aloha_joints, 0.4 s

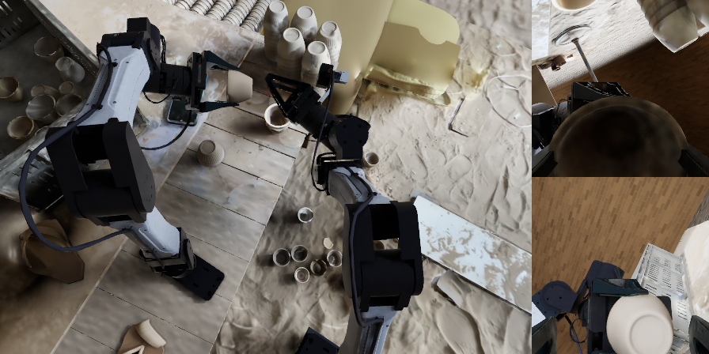R joints 34 129 76 74 -48 85, 389 207 220, 9 97 24, 39 19 -90, 84. L joints 38 99 79 -66 68 -66, 350 281 200, 58 -72 -37, 80 42 43, 67. Camera 48 13 785, 28 17 -94, 53 -85 0
[0.655, 1.729, 1.375, -1.153, 1.194, -1.151, 0.68, 0.598, 2.250, 1.334, 1.291, -0.846, 1.478, 0.85]

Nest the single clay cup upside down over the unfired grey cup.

[0.662, 1.714, 1.374, -1.164, 1.254, -1.165, 0.65, 0.598, 2.250, 1.334, 1.291, -0.846, 1.478, 0.85]
